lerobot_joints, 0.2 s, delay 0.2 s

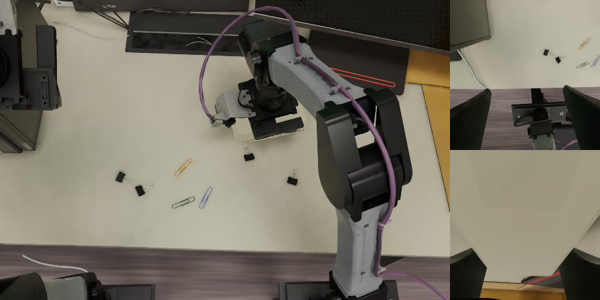R joints 20 122 90 -59 5 -84, 386 -146 23, 1 -10 -100, 97 23 -1, 78. L joints 10 85 111 -87 5 10, 275 270 312, 48 -1 -87, -2 -100 0, 87. Camera 2 11 818, 35 -3 -93, -2 -100 3
{"right_j1.pos": 19.5, "right_j2.pos": 122.5, "right_j3.pos": 90.3, "right_j4.pos": -59.1, "right_j5.pos": 5.2, "right_j6.pos": -83.6, "right_grip.pos": 90, "left_j1.pos": 10.0, "left_j2.pos": 85.1, "left_j3.pos": 111.1, "left_j4.pos": -87.4, "left_j5.pos": 5.3, "left_j6.pos": 10.3, "left_grip.pos": 100}

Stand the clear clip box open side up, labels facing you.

{"right_j1.pos": 17.0, "right_j2.pos": 118.9, "right_j3.pos": 93.2, "right_j4.pos": -63.7, "right_j5.pos": 0.2, "right_j6.pos": -83.8, "right_grip.pos": 76, "left_j1.pos": 10.3, "left_j2.pos": 86.5, "left_j3.pos": 110.2, "left_j4.pos": -86.7, "left_j5.pos": 10.9, "left_j6.pos": 8.4, "left_grip.pos": 91}
